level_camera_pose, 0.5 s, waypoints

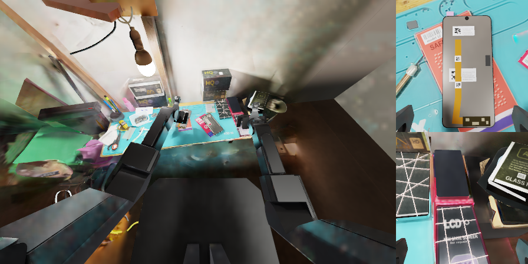R 285 512 395, 7 53 85, 99 -12 -1, 99. L -119 556 422, 13 86 50, 97 0 -24, 90. Base. Camera 634, 0 87 50, 100 0 0
R571628349507553585599488499099 L470639355513586550597500476090 B500500500

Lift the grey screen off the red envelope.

L472649360512586549597500476091
